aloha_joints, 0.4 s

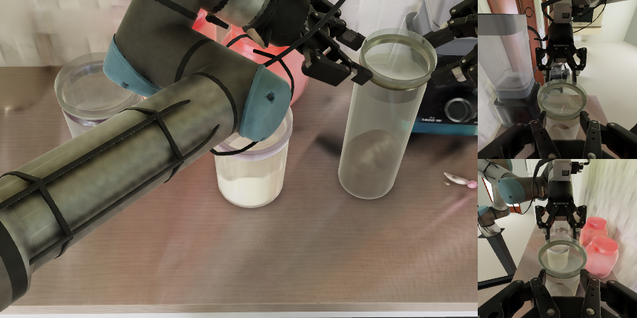R joints 69 -70 77 -70 -40 57, 631 -258 264, 0 82 -57, 100 0 0, 61. L joints 52 -55 71 -147 -130 -143, 631 -160 266, 0 -82 -58, -100 0 0, 60. Camera 12 0 861, 61 0 -79, -1 -100 -1
[0.913, -0.964, 1.248, -2.571, -2.270, -2.503, 0.68, 1.203, -1.218, 1.347, -1.229, -0.697, 0.988, 0.69]

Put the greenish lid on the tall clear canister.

[0.917, -0.960, 1.281, -2.606, -2.277, -2.495, 0.68, 1.203, -1.212, 1.377, -1.255, -0.695, 0.981, 0.69]
